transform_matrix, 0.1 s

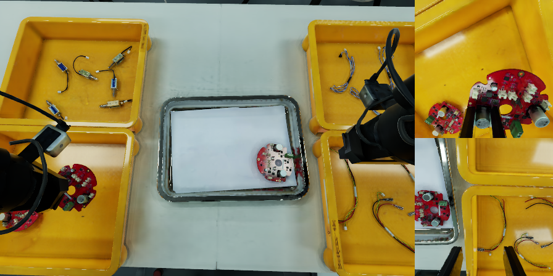R 238 -271 138, -1 0 -100, 4 -100 0, 47. L 169 312 112, 9 -4 -100, -43 -90 -1, 15. Camera 125 11 589, 29 1 -96, 2 -100 -1
right matrix: 0.999 0.039 -0.005 0.238 0.039 -0.999 0.002 -0.271 -0.005 -0.002 -1.000 0.138; gripper: 0.047
left matrix: 0.897 -0.433 0.092 0.169 -0.431 -0.902 -0.038 0.312 0.099 -0.005 -0.995 0.112; gripper: 0.015

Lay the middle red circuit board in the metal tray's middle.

right gripper: 0.048
left matrix: 0.893 -0.438 0.104 0.187 -0.435 -0.899 -0.055 0.241 0.117 0.004 -0.993 0.115; gripper: 0.000
